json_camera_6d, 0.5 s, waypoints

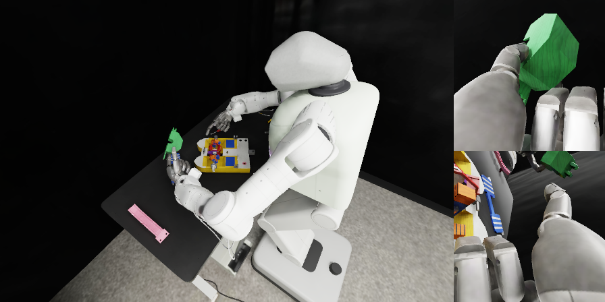R -77 -121 1185, -32 73 -60, 45 -44 -78, 92, tips -62 -46 199, -62 -158 197, -24 -79 96, -4 -83 91, 16 -88 80. L -245 -3 943, -3 -99 14, -39 14 91, 50, tips -49 66 199, -49 127 200, -25 76 100, -5 79 94, 14 83 85. Camera 935, 0 -67 -74
{"right": {"position": [-0.077, -0.121, 1.185], "rotation": [0.834, 0.520, 0.184, 0.446, -0.441, -0.779], "gripper": 0.092, "thumb": [-0.062, -0.046, 0.199], "index": [-0.062, -0.158, 0.197], "middle": [-0.024, -0.079, 0.096], "ring": [-0.004, -0.083, 0.091], "little": [0.016, -0.088, 0.080]}, "left": {"position": [-0.245, -0.003, 0.943], "rotation": [0.920, 0.029, 0.392, -0.392, 0.143, 0.909], "gripper": 0.050, "thumb": [-0.049, 0.066, 0.199], "index": [-0.049, 0.127, 0.200], "middle": [-0.025, 0.076, 0.100], "ring": [-0.005, 0.079, 0.094], "little": [0.014, 0.083, 0.085]}}

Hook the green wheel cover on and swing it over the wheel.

{"right": {"position": [-0.077, -0.122, 1.186], "rotation": [0.833, 0.522, 0.184, 0.447, -0.437, -0.781], "gripper": 0.095, "thumb": [-0.061, -0.047, 0.199], "index": [-0.062, -0.157, 0.197], "middle": [-0.024, -0.079, 0.096], "ring": [-0.004, -0.083, 0.091], "little": [0.016, -0.088, 0.080]}, "left": {"position": [-0.242, -0.004, 0.955], "rotation": [0.884, 0.225, 0.409, -0.457, 0.230, 0.859], "gripper": 0.035, "thumb": [-0.049, 0.066, 0.199], "index": [-0.049, 0.127, 0.200], "middle": [-0.025, 0.076, 0.100], "ring": [-0.005, 0.079, 0.094], "little": [0.014, 0.083, 0.085]}}
